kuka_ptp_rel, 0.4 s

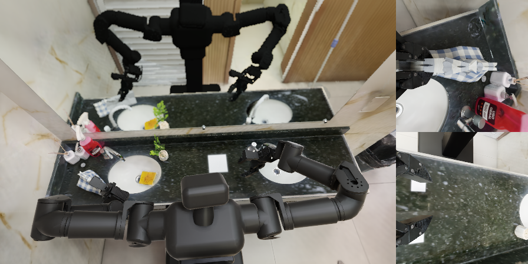R joints 0 -103 19 -132 -41 16 44, 307 -231 125, -1 49 -87, 100 3 1, 67. L joints 3 110 -62 -145 119 -58 56, 244 534 83, 35 58 -74, 86 -50 1, 17. Camera -95 13 1272, 49 -1 -87, -5 -100 -1

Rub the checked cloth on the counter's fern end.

R: GRIP(68.0)
L: PTP_REL {A1 10.46, A2 6.69, A3 -11.78, A4 -2.58, A5 -26.96, A6 0.40, A7 -9.55}
L: GRIP(0.0)
